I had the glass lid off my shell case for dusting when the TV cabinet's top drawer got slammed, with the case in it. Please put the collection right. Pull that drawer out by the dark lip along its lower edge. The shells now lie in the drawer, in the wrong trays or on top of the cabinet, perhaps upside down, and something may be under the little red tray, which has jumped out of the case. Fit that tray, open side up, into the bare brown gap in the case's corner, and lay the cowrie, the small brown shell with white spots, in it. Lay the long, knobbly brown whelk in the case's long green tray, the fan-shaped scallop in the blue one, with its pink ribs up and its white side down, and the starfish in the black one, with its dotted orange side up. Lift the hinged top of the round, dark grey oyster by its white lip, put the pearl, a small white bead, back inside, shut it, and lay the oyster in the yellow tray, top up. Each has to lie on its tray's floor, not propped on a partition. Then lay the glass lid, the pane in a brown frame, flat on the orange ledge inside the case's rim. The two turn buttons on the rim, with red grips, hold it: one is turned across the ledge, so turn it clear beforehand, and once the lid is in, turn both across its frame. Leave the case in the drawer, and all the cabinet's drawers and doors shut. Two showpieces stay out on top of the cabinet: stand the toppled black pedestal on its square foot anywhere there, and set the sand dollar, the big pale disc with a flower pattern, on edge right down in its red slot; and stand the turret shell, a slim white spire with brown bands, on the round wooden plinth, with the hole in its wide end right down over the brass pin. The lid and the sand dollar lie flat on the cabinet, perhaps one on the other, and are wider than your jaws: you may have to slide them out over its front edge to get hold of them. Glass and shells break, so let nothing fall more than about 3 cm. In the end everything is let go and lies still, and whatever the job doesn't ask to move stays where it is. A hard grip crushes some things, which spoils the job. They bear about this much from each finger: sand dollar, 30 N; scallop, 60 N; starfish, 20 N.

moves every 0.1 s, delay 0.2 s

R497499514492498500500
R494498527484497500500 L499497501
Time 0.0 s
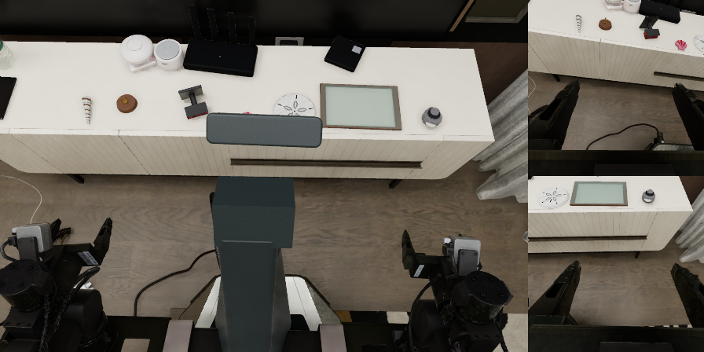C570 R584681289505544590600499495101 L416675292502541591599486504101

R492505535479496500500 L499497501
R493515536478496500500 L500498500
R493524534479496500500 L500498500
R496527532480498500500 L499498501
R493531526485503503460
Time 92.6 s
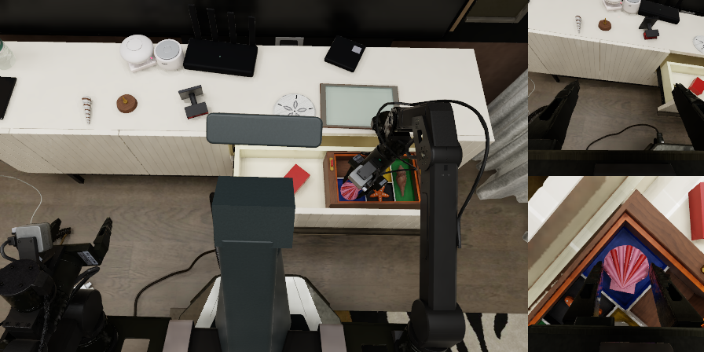C570 R560745331456582462434499575052 L416675292502540592599486504101

R500504500501500500514
R500502501501500500506
hold
hold
hold
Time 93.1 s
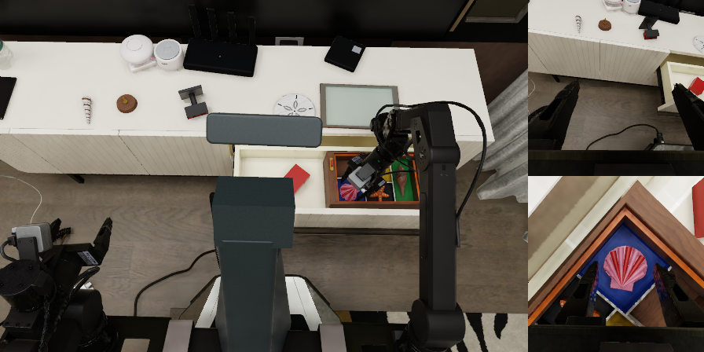C570 R560746331456582463434499575059 L416675292502540592599486504101

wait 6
R500485500 L501502509492501502500
R500470499 L501505517484502504500
R500462502501502501465 L500509524480503506500
R500461506503504503465 L499512527480503505500
R500467507506510507479 L499518528480503504500
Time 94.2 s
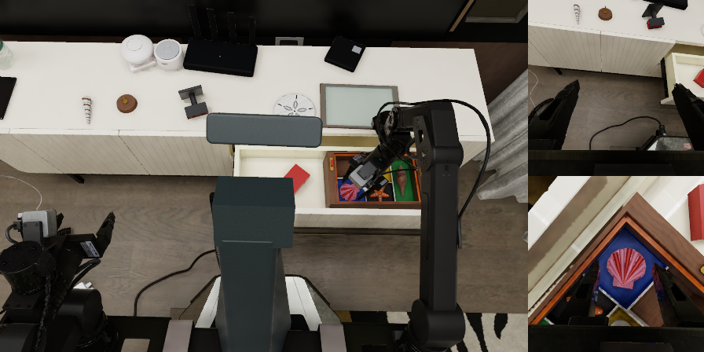C570 R560739331456582463434499575045 L416677297502555584600492503101

R500472507507515509500 L500521528481504504500
R502475507508516510500 L506524525483504503469
R503475508509516510500 L511525522485504502469
R503475508509516510500 L524523518491507500483
R502475507509516510500 L528520515496507501500
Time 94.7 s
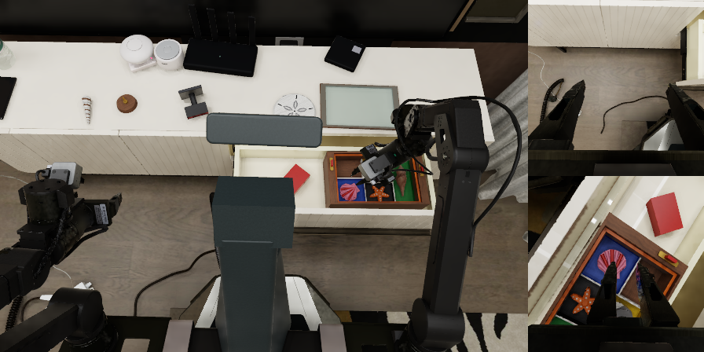C570 R560727334438576484454481587024 L418687309502577563600499498073

R502476507509516510500 L535519511497509499500
R502475506509516510500 L535520508497508499500
R503475506509516510500 L534520508497507500500
R502475506509516510500 L533520508497507500500
R502476506509515510500 L533519509498507500500
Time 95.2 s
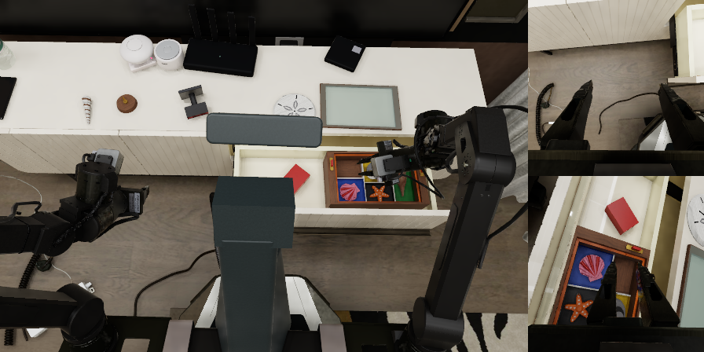C570 R560717338424564514486463592024 L432695316507579561599501488071

R501476505509515510500 L532518509498506500500
R501477505509515510500 L532518509498506501500
R501477504510515510500 L532518511499506501500
R500486501506508505500 L533518511499506500500
R500496497503501501500 L532518510498506500500
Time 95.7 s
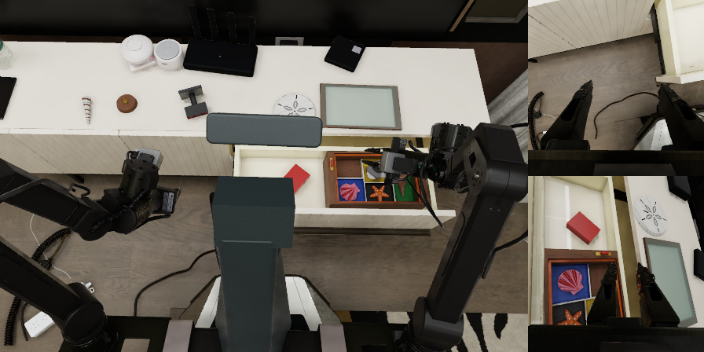C570 R561705343423546545521451585024 L448704320512581557598501478071

L532517511498506501500
L533516511499506501500
L533516512499506500500
L533517511499506500500
L533517512499505500500
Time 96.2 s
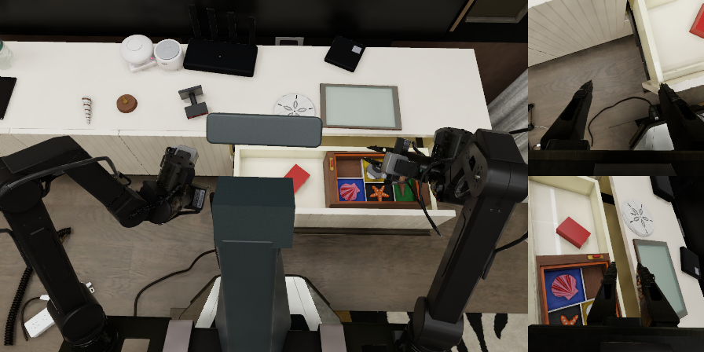C570 R561704343423544547522449583024 L463712324517583554595501469071

L533517511499506500500
L533517511499506500500
L533517511499506500500
L534518510499506501500
L534517510499506501500
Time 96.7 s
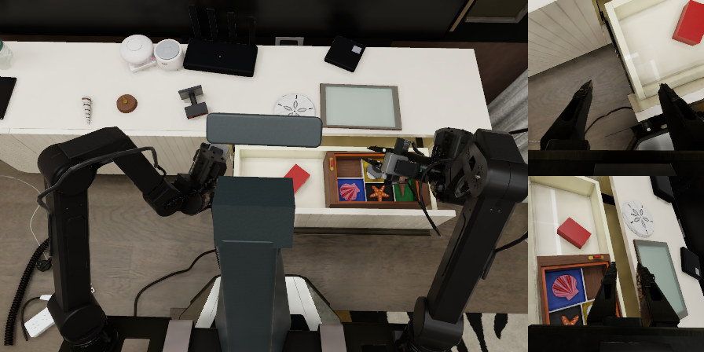C570 R561704342423544547522449583024 L480721330521583551592501460071

L534517510498506500500
L533517511498506500500
L533517512499506500500
L533517511499506500500
L533516510499506500500
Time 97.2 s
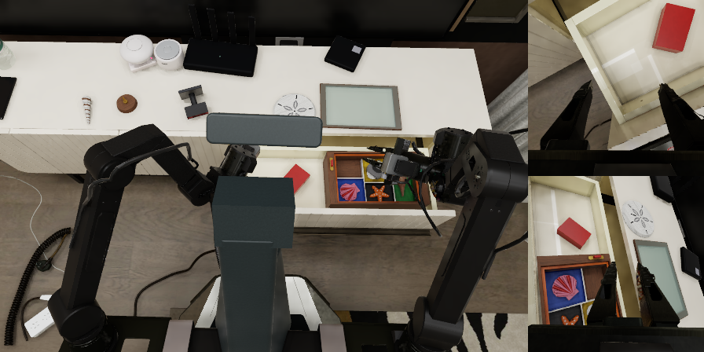C570 R561704342423544547522449583024 L495729335525585546587501451071

L533516510499506500500
L534516511499506500500
L534517511499505500500
L521511507500503499500
L519509505500503500500
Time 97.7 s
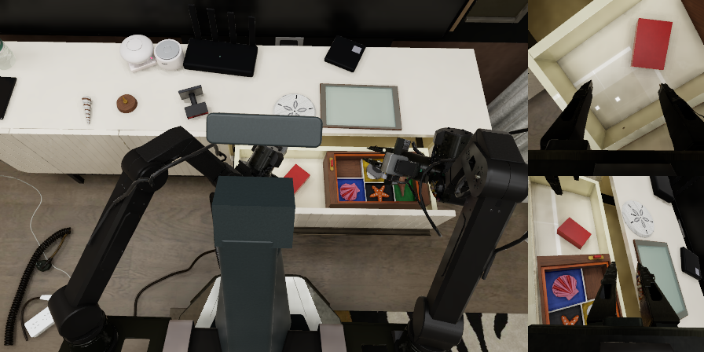C570 R561704342423544547522449583024 L509736339528586543583501444071

L519510505499504501500
L522509508500504499500
L514507503
L511506502
L511505503499502500500
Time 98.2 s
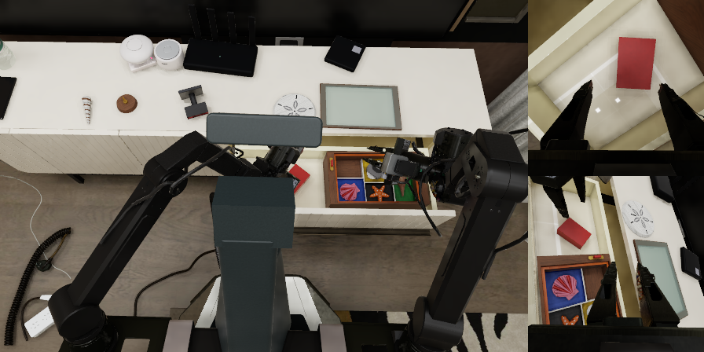C570 R561704342423544547522449583024 L517741341531586541580500440071

L511505503
L509505502500502500500
L508504502
L509504501500502500500
L509504501
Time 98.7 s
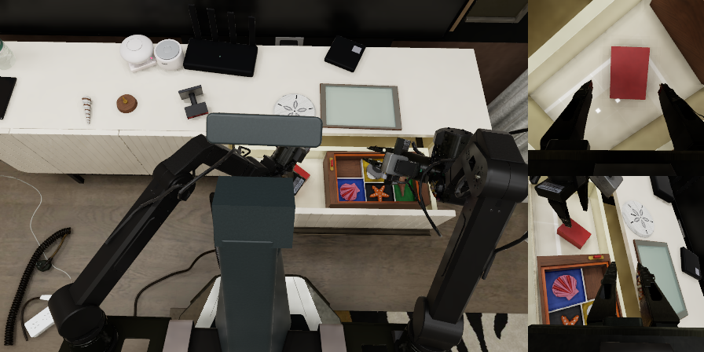C570 R561704342423544547522449583024 L521743343531586540579500438071

L508504501499502500500
L505502500
L503501500
hold
hold
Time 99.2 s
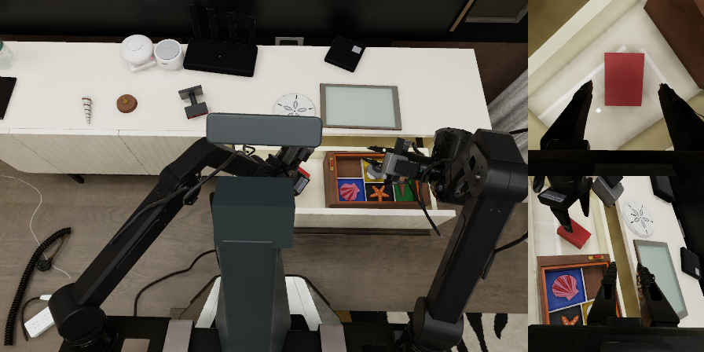C570 R561704342423544547522449583024 L524744343532587538578500437071

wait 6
L501509501
L502516502501501500500
L501520502
L499518502
L498513504
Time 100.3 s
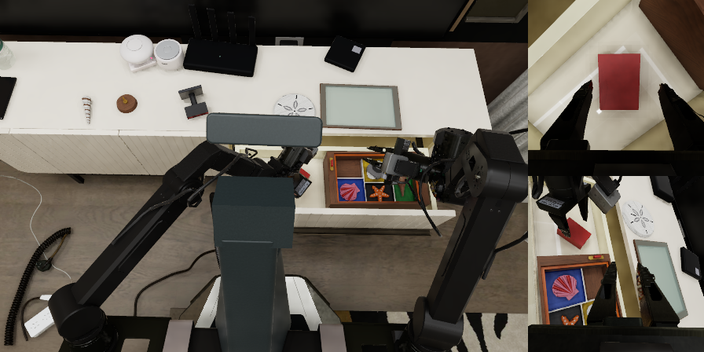C570 R561704342423544547522449583024 L526748342533587537576500435071

L498509504
L498507503
L498507503
L498508503
L498509503
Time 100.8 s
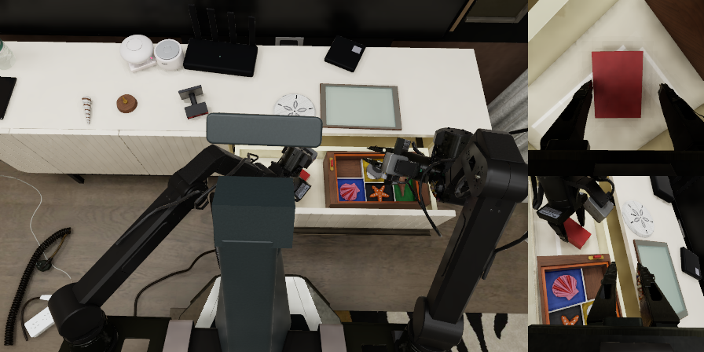C570 R561704342423544547522449583024 L526753342533587537576500435071

L497507503
L497504503500500500478
L498501503500499500478
L498500503500499500489
L498500502
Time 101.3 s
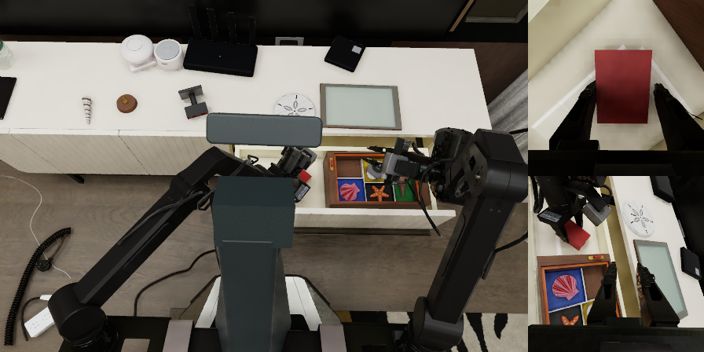C570 R561704342423544547522449583024 L526755342533587537576500434054

L498500502
L498501502
L498501501500500500506
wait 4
L499485501
L499471500
L501463498498499499500
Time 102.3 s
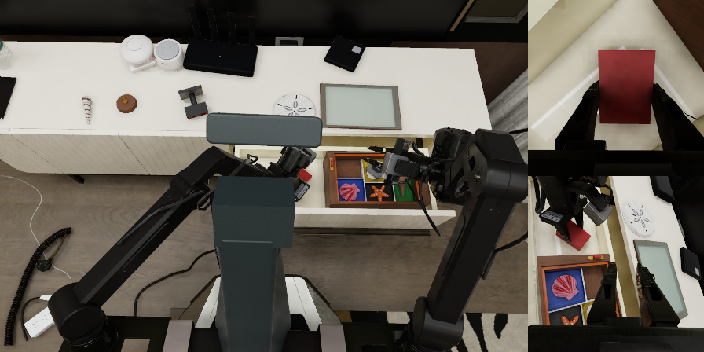C570 R561704342423544547522449583024 L524754342532587536575500434054

L504460497497498496500
L504467491491497493500
L502476487485495492500
L499481487484494492500
L500480490485494491500
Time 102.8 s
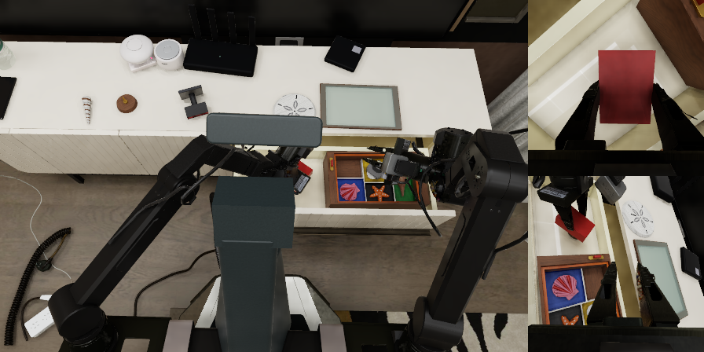C570 R561704342423544547522449583024 L524741339536589527579486440054

L499479494485494491500
L498479496484494491500
L498480496484494491500
L498479497485493491500
L499479498485493491500
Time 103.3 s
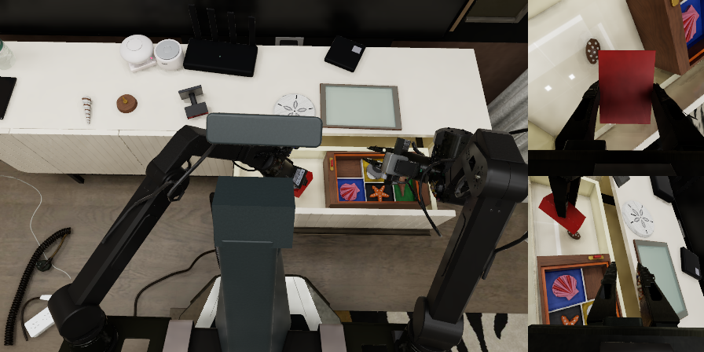C570 R561704342423544547522449583024 L523733334549587501580456460054

L499479499485494491500
L498480500485494491500
L498480500485493491500
L498480501485493491500
L498480501484494491500
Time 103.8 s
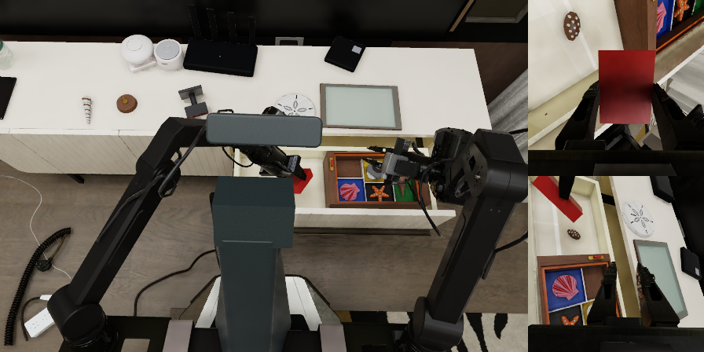C570 R561704342423544547522449583024 L522725332561578484576438484054

L498481503484494491500
L498481504485493492500
L498482503485493492500
L498481502485494491500
R486495497 L498481505485494491500
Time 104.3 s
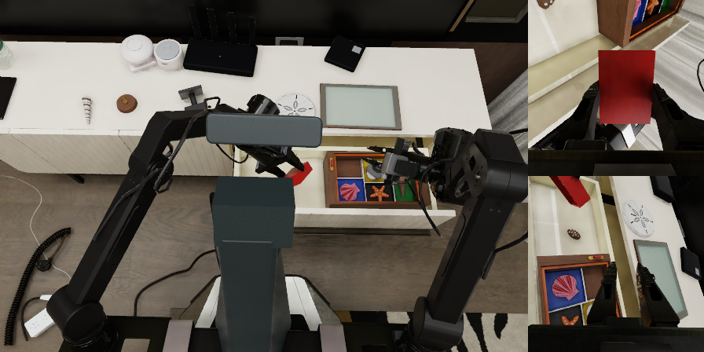C570 R561704342423544547522449583024 L522716332573561471567427514054

R473491493 L498480506485493491500
R463486490 L498481506485493491500
R461484490 L498481506485494491500
R461484490 L498482506484494491500
R461484489501498502500 L498482507484494491500
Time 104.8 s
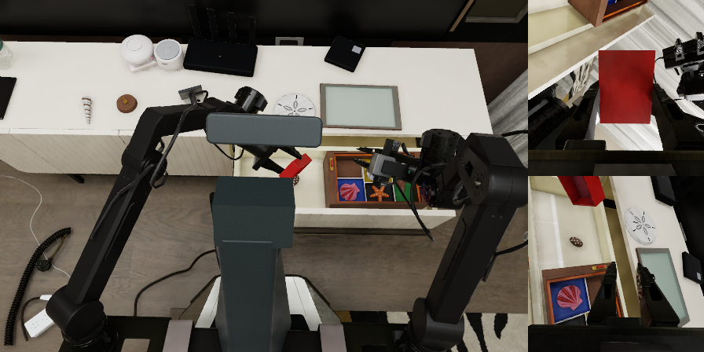C570 R550701340425545548523450583024 L520706334586537464551428547054

R461484489 L497482508485494491500
R464485490 L497483508486494492500
R474488492 L498489505492496495500
R478490493 L499491504494497495500
R480492494 L500490505492497495500
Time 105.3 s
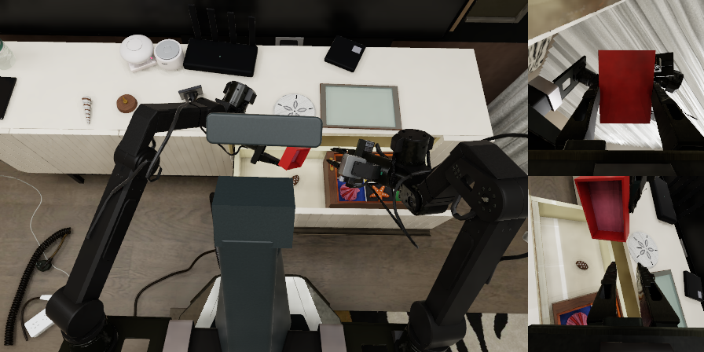C570 R536697337424544548523450583024 L519700338592520466538436566054

R480492494 L499490505493497496500
R483492495 L499491504494498496500
R489494497 L500493502496499497500
R494496498 L500494503496499497500
R497498500 L500492504495498497500
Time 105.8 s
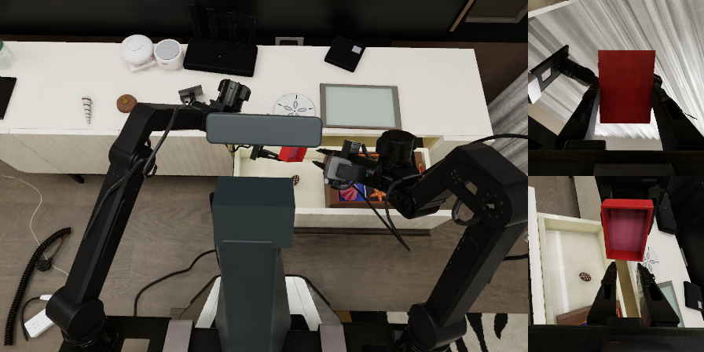C570 R529694335423544547523449583024 L519696340594510469531443576054

R499498501 L499492505495498497500
R499498501 L499492504495498496500
L499492504495498496500
L500493503497498497500
L500495501
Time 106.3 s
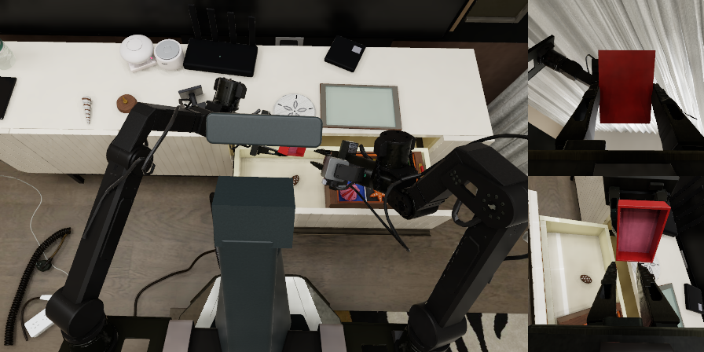C570 R528694335423543547522449583024 L519694343596502472525450583054

L500497499
L500498499
L501498499
L501497499
L501498499
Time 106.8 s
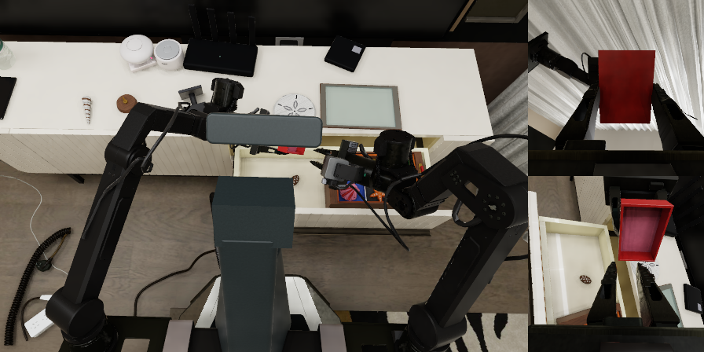C570 R528694336423543547523449583024 L519693343596501473524451584054

L501498499
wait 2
R494506502500501501500
R489511503501500502500
R488514501
R490516500498499501500
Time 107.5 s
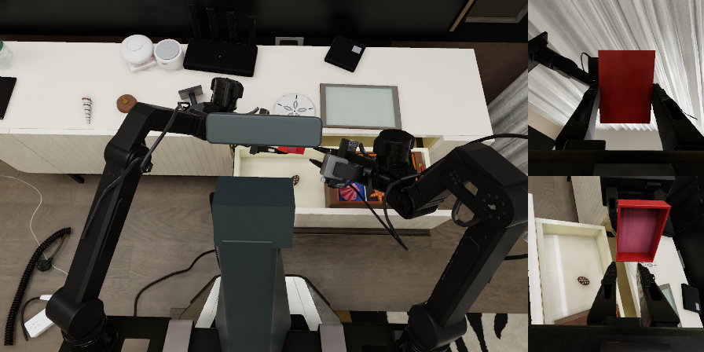C570 R526693338423540550525447581024 L519693343596500473524451584054

R491513501
R492510501
R493508501
R494506502
R493506503
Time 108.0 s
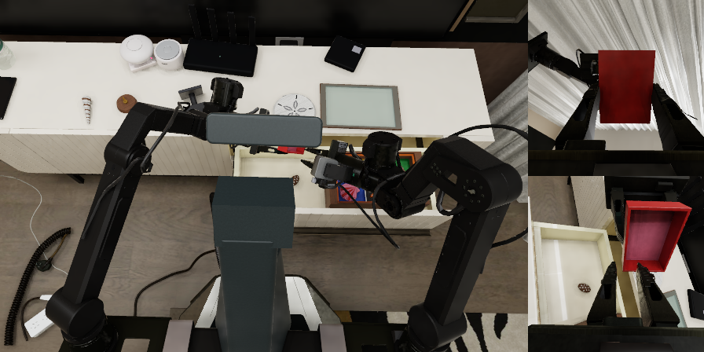C570 R523698338422541548524449582024 L519693343596500473524451584054

R493506503
R493506502
R496504501500500500477
R498503500500500500477
R499503500500500500490
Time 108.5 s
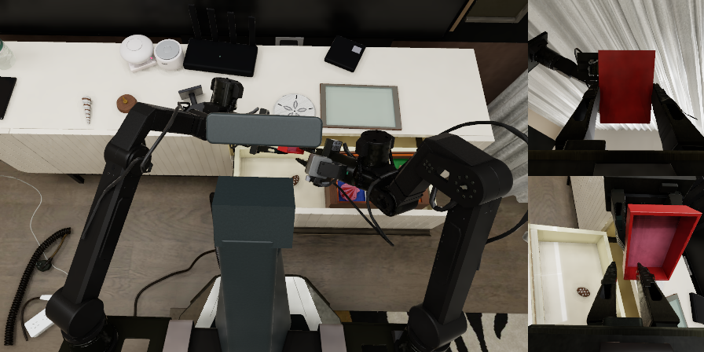C570 R520699339422540548525449582011 L519693343596500473524451584054

R500502500
R500502500
R500502500
R500502500
hold
hold
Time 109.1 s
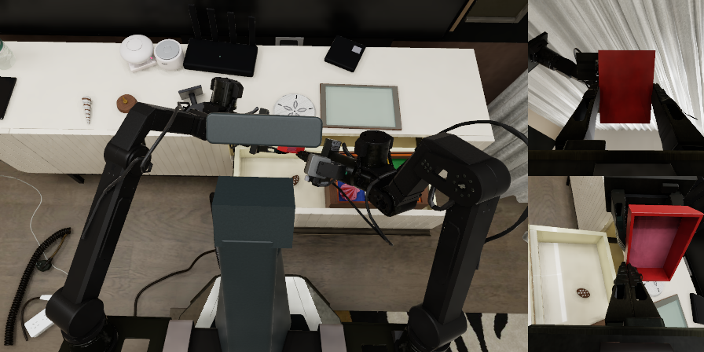C570 R520699340422540548525449582002 L518693343596501473523450584054

hold
L500500500500500500525
L500500500500500500525
L500500500500500500515
hold
